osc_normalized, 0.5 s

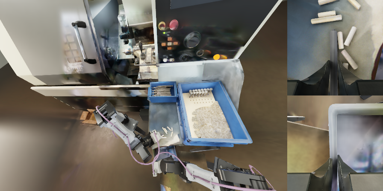R -130 -13 -57, -21 53 -82, 83 55 14, 7. L -10 99 21, 66 -46 -60, -61 -79 -6, 13. Camera -51 -5 805, 37 39 -84, 43 -88 -22

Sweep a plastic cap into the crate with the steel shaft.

[0.000, 0.000, 0.000, 0.000, 0.000, 0.000, 1.00, -0.120, -0.115, 0.001, -0.004, -0.004, -0.134, 1.00]
